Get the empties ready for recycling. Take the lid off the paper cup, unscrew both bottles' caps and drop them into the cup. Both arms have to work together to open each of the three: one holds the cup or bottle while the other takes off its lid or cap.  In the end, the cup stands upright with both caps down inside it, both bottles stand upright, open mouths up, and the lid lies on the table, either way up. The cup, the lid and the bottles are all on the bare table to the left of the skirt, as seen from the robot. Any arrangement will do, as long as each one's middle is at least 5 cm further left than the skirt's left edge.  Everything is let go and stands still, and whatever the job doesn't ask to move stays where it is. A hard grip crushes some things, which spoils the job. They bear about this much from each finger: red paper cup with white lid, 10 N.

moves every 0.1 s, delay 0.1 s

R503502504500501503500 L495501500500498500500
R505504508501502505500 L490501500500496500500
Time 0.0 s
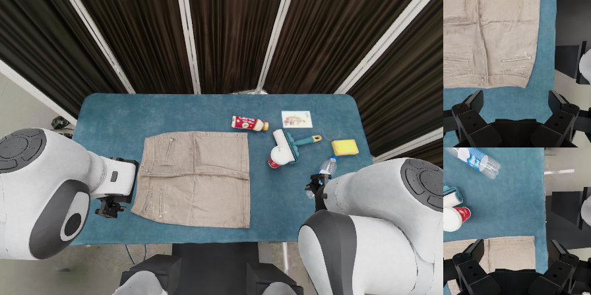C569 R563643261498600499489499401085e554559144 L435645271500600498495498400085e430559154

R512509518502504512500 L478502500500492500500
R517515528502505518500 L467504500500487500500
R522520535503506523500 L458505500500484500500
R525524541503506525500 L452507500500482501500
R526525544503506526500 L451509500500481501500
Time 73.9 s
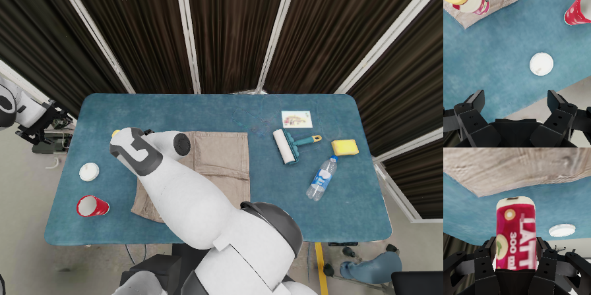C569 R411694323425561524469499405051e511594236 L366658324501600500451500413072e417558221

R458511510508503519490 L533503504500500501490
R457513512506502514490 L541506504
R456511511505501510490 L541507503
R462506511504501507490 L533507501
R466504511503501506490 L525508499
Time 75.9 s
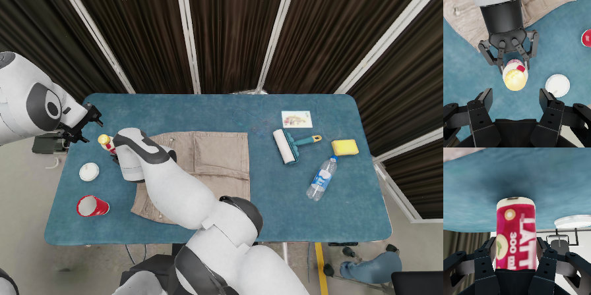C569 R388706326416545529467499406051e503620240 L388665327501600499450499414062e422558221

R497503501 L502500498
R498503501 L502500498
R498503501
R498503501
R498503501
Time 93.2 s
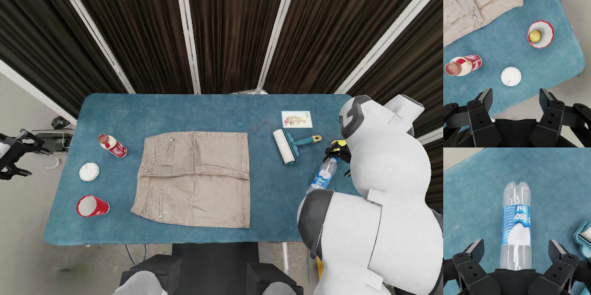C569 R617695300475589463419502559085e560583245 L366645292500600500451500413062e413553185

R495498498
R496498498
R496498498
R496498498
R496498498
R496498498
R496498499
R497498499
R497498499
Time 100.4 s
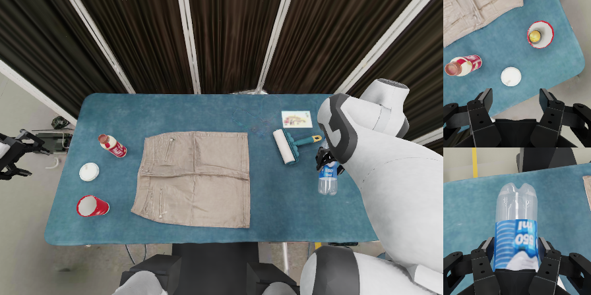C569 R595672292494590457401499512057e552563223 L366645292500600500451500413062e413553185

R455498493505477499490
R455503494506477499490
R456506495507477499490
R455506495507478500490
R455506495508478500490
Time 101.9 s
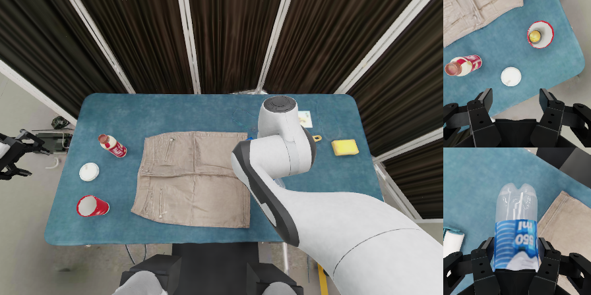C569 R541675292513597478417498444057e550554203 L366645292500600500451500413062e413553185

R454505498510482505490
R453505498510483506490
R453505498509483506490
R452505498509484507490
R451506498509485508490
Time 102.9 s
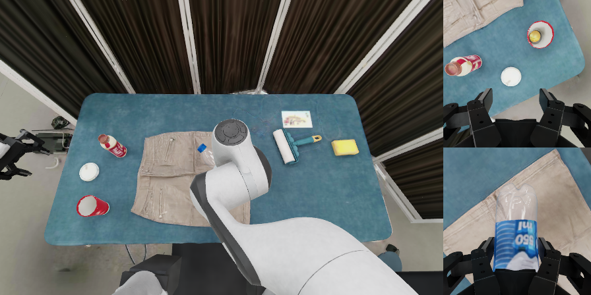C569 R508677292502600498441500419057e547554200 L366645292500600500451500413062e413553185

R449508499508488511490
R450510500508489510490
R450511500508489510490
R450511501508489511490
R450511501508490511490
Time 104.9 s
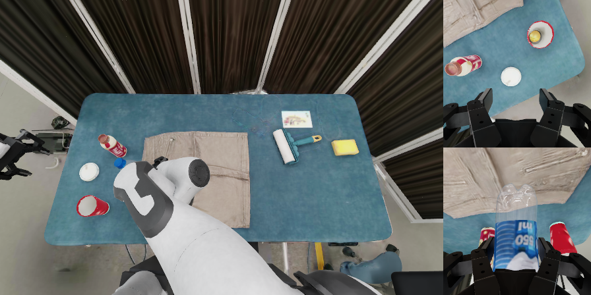C569 R432682290433573514478498403057e524565214 L366645292500600500451500413062e413553185

R451517511506499515490
R450518510506498516490
R451520510505499516490 L505501501
R452522510505499516490 L510501502
R452525509505499513490 L522502503
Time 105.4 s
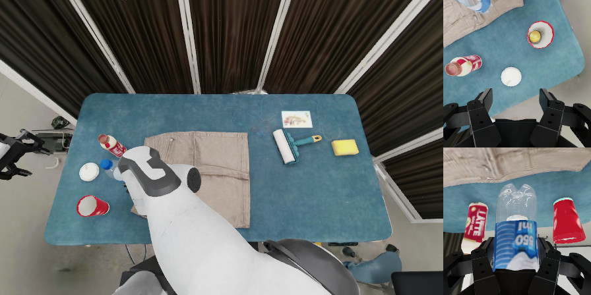C569 R414685291418555516480498402057e518574222 L367645292500600500451500413062e413553185

R453527508504500511490 L532503505
R454530507503500506490 L539506505
R457531506502500502490 L539508504
R464528504 L531508502
R470527504 L525509501
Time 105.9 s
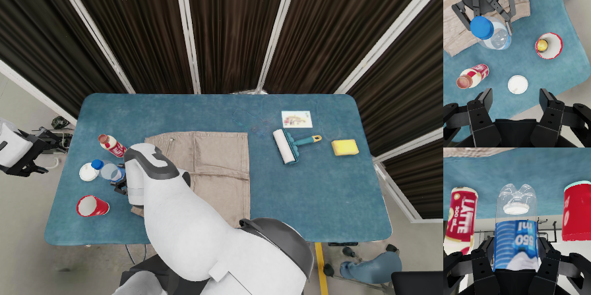C569 R400690293412544517480499402057e512583227 L378646295500600500450500413062e414553184

R476526504501500497490 L519509500
R482525504501501497490 L516509500
R485524504501501496490 L515508500
R488523503501501495490 L513507500
R491521502501501495490 L511505500
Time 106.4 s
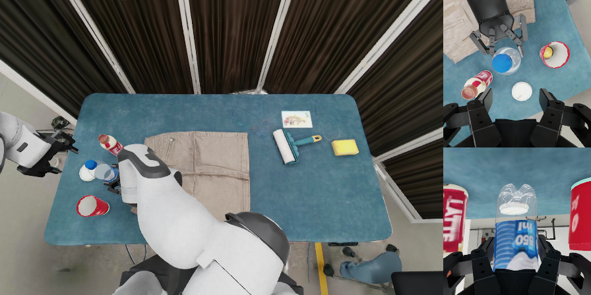C569 R392695295411542516481498402057e507591230 L385650295500600500451500413062e414553183

R492520501501501495490 L510505500
R492520500501501495490 L509506500
R492520500501501494490 L509506500
R493520500501501494490 L509506500
R495518499501501494490 L507504500
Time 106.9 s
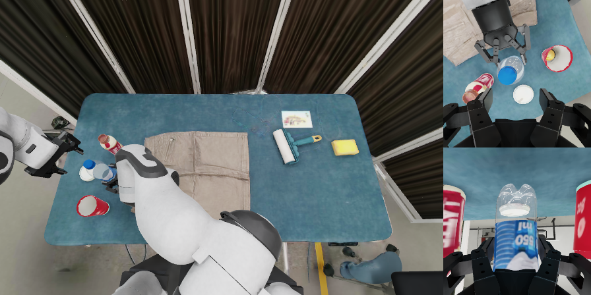C569 R389696295411542517481498402057e505594231 L387651295500600500451500413062e414553183

R497516499501501495490 L506502501
R499515499501501495490 L504501501
R500514499501501495490 L503500501
R501514498501501495490 L503500501
R501514498501501495490 L503500501
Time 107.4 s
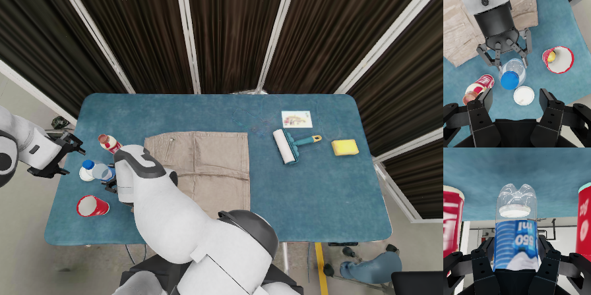C569 R388698296411542517481499402057e504595231 L388652295500600500451500413062e414553183

R500512497500501495490 L503500500
R500510498500501496490
R500508499500501497490
R500508499500501497490 L498501499
R500508499500501497490 L497501499
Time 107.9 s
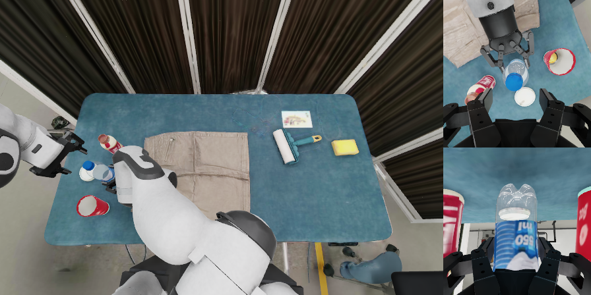C569 R388699295411543517481499402057e503596230 L389652295500600500451500413062e414553183

R500508499500501497490 L497501499
R500508499500501497490 L497501499
R501509499500501497490 L497501499
R500508499 L498501499
R500505499
R500503500
R501502500
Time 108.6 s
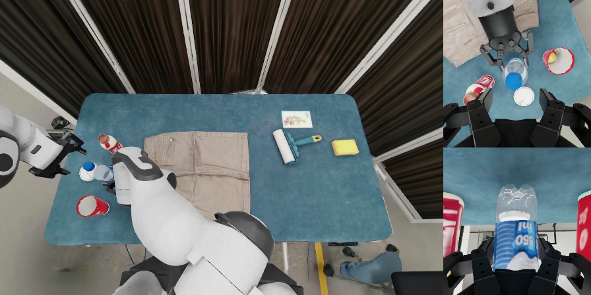C569 R388700295412545518480500402057e503597230 L389652295500600500451500413062e414553183

R501503500
R501503500
R501503500
R501503500
R501503500
R500502500
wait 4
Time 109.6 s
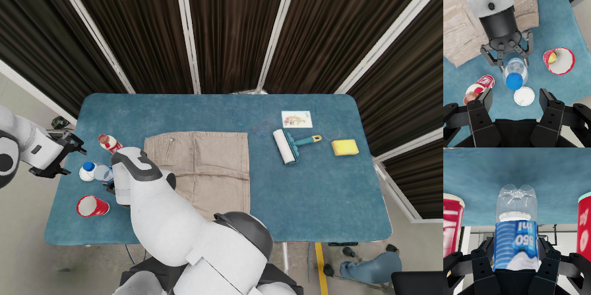C569 R388701295413545518480500402057e502597230 L389652295500600500451500413062e414553183

L500504501
L501508501
L501518501
L502526502
L501532502
L500535502
L499532502
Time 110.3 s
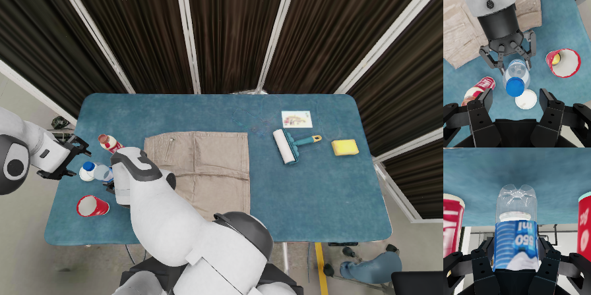C569 R388701295413545518480500402057e502597230 L390659295500600502451501413062e414553185

L498528503
L498520503
L498514504
L499509504
L499506504
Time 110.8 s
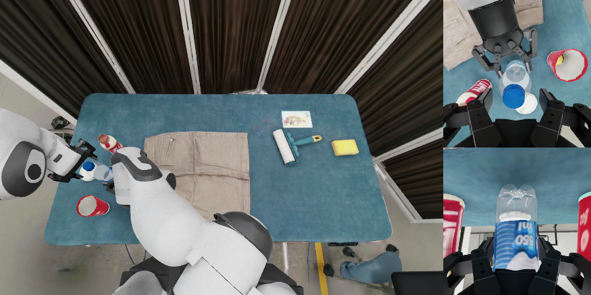C569 R388701295413545518480500402057e502597230 L390666295499600501451500413062e415552189

L499505503
L499504503
L498504503499501498460
L499504503499501498460
L498504503499501498460
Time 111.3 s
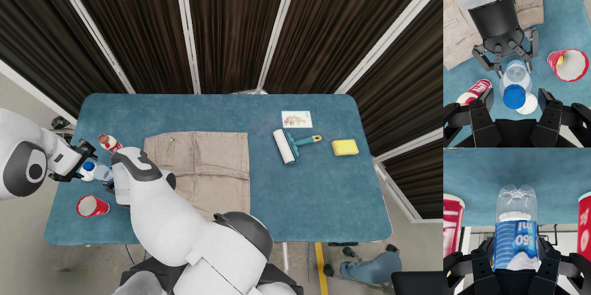C569 R388701295413545518480500402057e502597230 L390666295499600501452500412049e415552189

L499504503499501499460
L499504503499501499460
L498504502498501499470
L498504502498501499470
L498504502498501499470
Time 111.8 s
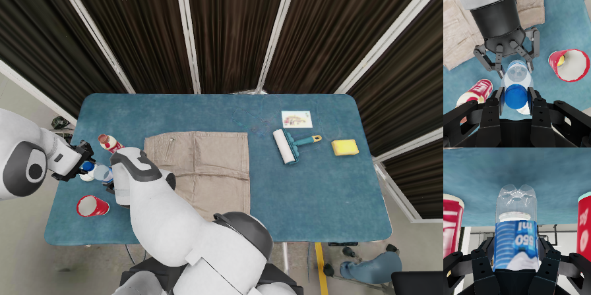C569 R388701295413546518480500402057e502597230 L390666295499600501452501412030e415552189

L498504502
L498504502
L498504502
L498504501
L498504501498487500490
L498504501498473500490
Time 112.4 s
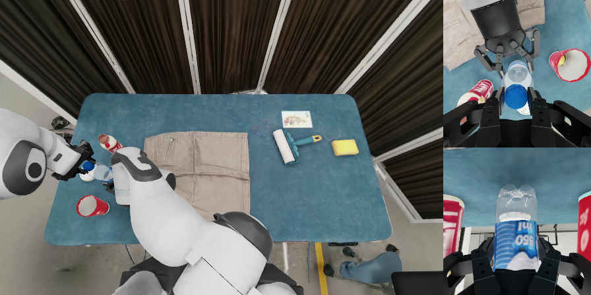C569 R388701295413546518480499402057e502597230 L390666295500600501452501412030e416552190

L498504501498450500490
L498503500498434500490
L498503500498424500490
L499502500498419500490
L499502500498420500490
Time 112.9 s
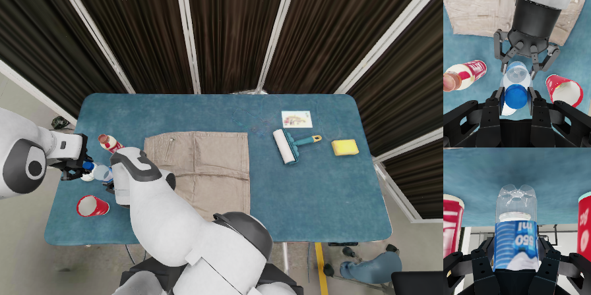C569 R388701295413546518480500402057e502597230 L390666296501600501525501403030e418552191

L499502499498440500490
L499501498498440500490
L500501498498434500490
L500501498498425500490
L501502497498423500490
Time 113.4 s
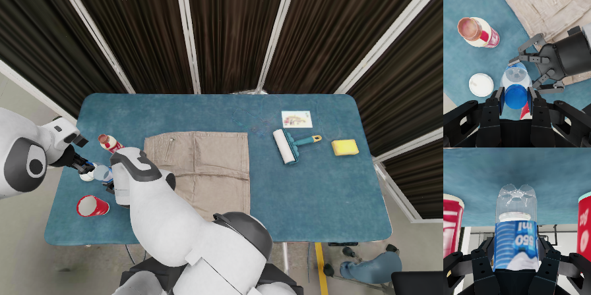C569 R388701295413546518480500402057e502597230 L389665296500600502588501453030e420552192

L501504497498441499490
L502506497498439499490
L502505497498433499490
L503505497498427499490
L503505497498443499490
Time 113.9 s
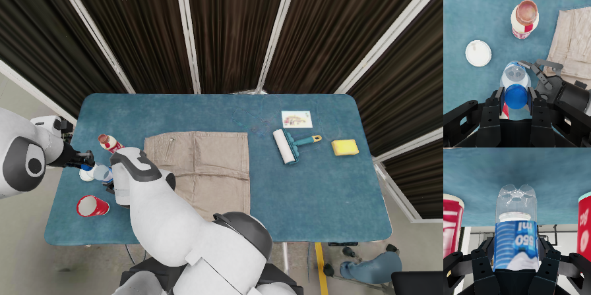C569 R388701295413546518480500402057e502597230 L388665296499600502594500534030e422551192

L504503497498456499490
L504500497498465499490
L505495498498470499490
L505489498498473499490
L505483498498482499490
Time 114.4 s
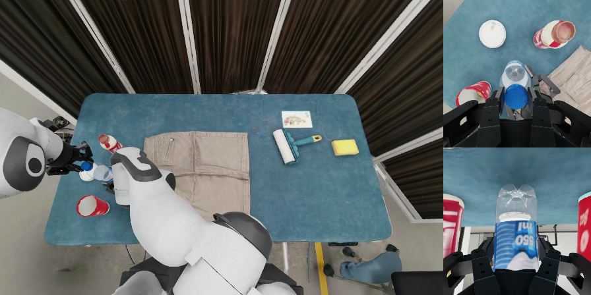C569 R388701295413546518480500402057e502597230 L388664296499600502569499572030e423551192

L505478498498489499490
L505477498498494499490
L505478498499496499490
L504483498499497499490
L503488497
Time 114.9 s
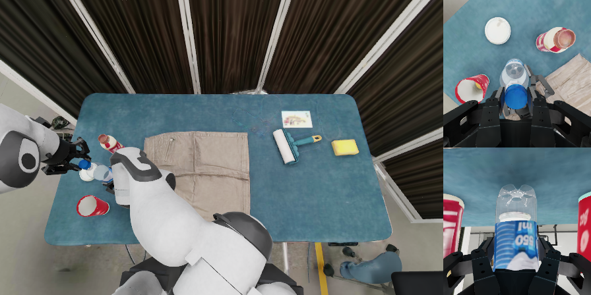C569 R388701295413546518480500402057e502597230 L389659296499600501563500577030e423551191

L502492497
L502493497
L502493497
L502493497
L502493497
L502493497
L501494498
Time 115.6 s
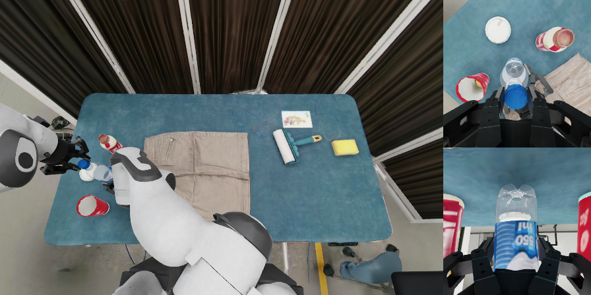C569 R388701295413546518480500402057e502597230 L389658296500600500563500578030e423551190

L501495499
L500498499
hold
hold
hold
R501500499500500500528 L499500495
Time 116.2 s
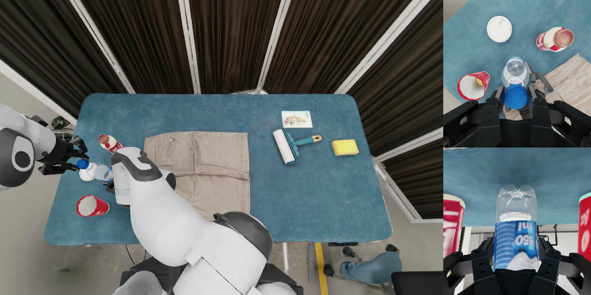C569 R388701295413546518480500402057e502597230 L389657296500600500562500579030e424551189

R501500499500500500528 L497500490
R501500499500500500528 L493499479
R499499499500500500521 L490499468
R500493498501499501513 L488501458
R503490497 L486504452
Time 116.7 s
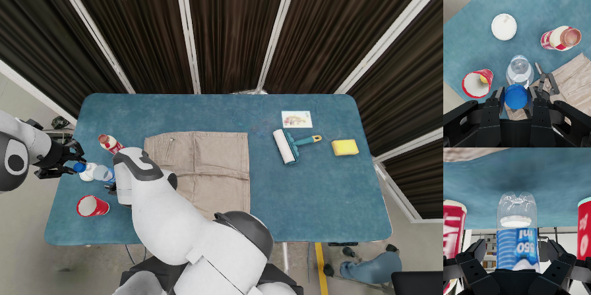C569 R390702295413546518479500402085e503596230 L387657290501600499560500580030e424551185

R513485495 L486510451501503501490
R523478493 L487516452501504501490
R531471491 L489525457502504501490
R536465488 L491533463502504501490
R539461486 L493539472503504501490
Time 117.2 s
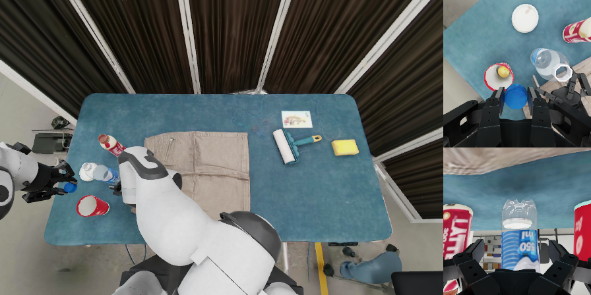C569 R397700295414548518479500402085e506591229 L382661274501600498559501581030e425552175

R540460484 L494543479503504501490
R539458483 L495543485502504501490
R538457483501499503500 L494542488502504502490
R536454483501499503500 L493539491501504502490
R534452483501498503500 L493537493501504502490
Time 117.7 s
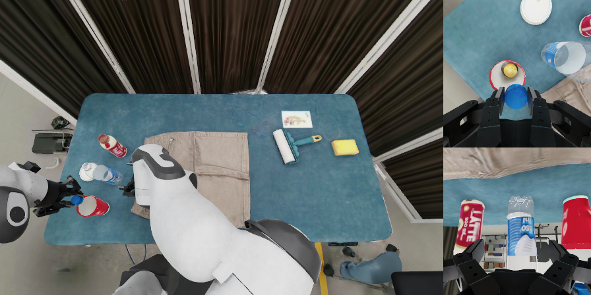C569 R410692293414548519479500402085e514580226 L382673268502600499559499581030e425552175

R528457484501498503500 L493533494501504502490
R522463486500498503500 L492531495501504502490
R513473488499498503500 L493527495501504502490
R506481489499498503500 L493525495501503502490
R501487491499498503500 L494520496501503502490
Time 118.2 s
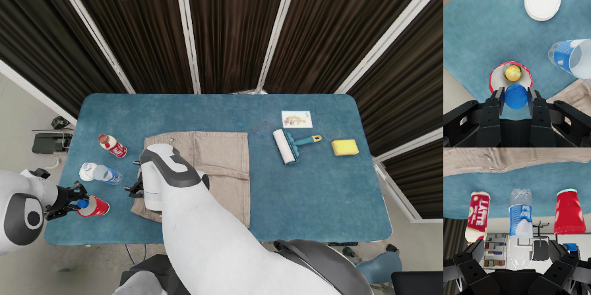C569 R419681291414548519479502402085e522570220 L381683266501600499559500580030e423552181

R498489493499499503500 L494516497501503502490
R498490494499499503500 L495512498501504501490
R497489495499499503500 L495509499501504501490
R497488496499499503500 L495507499501504501490
R497488496499499503500 L496506500501503501490
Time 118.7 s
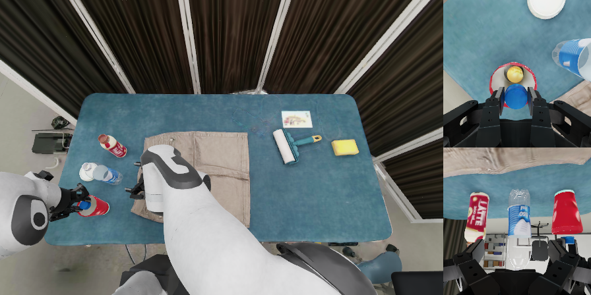C569 R420681290414548519479501402085e522569220 L380686266501600499560500580030e423551184

R497488496499499503500 L496506500501503501532
R497488496499499503500 L496506500501503501532
R497488496499499503500 L496506500501503501532
R497489496 L496506500501503501524
R499492497 L496506500501503501515
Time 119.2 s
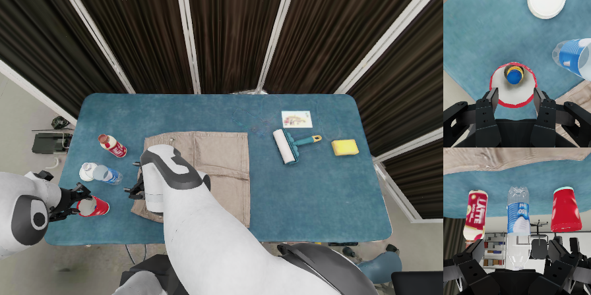C569 R419680289413546518479500402085e522569219 L380686266501600499560500580057e423551184

R500496498 L497506500501503501505
R500499498 L498505500
L500503500
hold
hold
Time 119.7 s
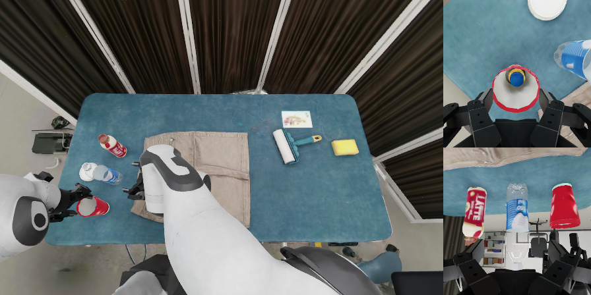C569 R419679289413546518480500402085e523568218 L379687265501600500561500579061e422551185

hold
hold
hold
hold
hold
L501494500
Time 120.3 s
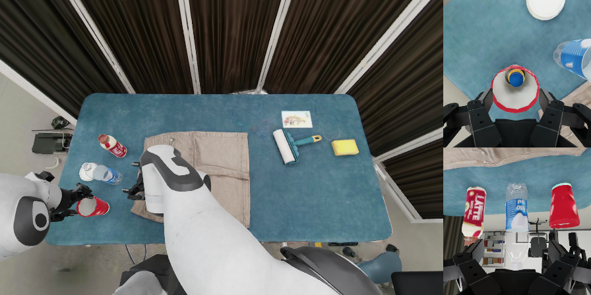C569 R419678289413546518480500402085e523568218 L379688266500600500562500578061e422551185

L500489500
L501476500500499500524
L501464500500499500524
L501453499500498500521
L501449499500498500512
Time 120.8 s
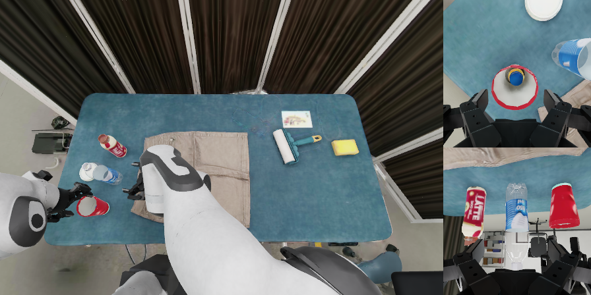C569 R419678289413546518480500402085e523568218 L379683266500600500563500578083e423552181

L500455498
L500461497
L500468496
L500472496
L500476496498498501500
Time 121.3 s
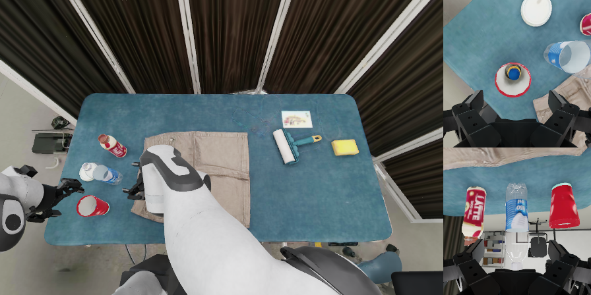C569 R419678289413546518480500402085e523568218 L379671267501600502563498577085e425553171

L500478496498498501500
L500481496498498501500
L500482496498498501500
L499482496498497501500
L499482496498497501500
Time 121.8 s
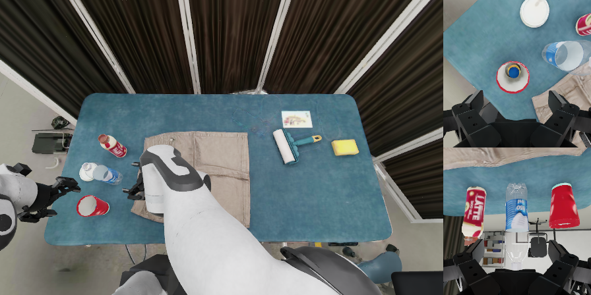C569 R419678289413546518480500402085e523568218 L379667267501600502563498577085e426554168

L499483496498498501500
L500485496498498501500
L500488496498498501500
L500490496498498501500
L500491496498498501500
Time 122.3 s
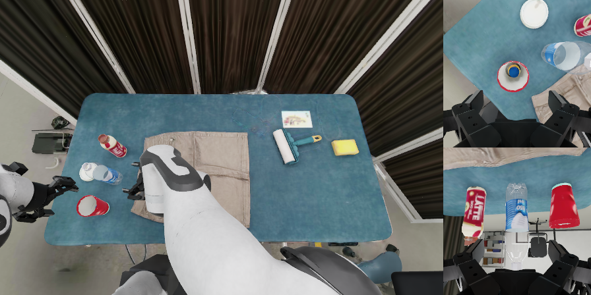C569 R419678289413546518480500402085e523568218 L379665267501600502563498577085e426554166

L500491496498498501500
L500491496498498501500
L500492497
L500494498
L500497499
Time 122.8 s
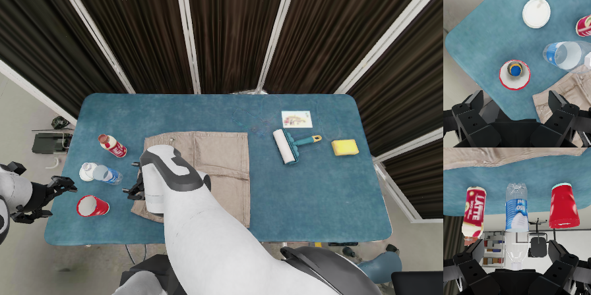C569 R419678289413546518480500402085e523568218 L379662266500600500562500578085e427554166

hold
hold
hold
hold
hold
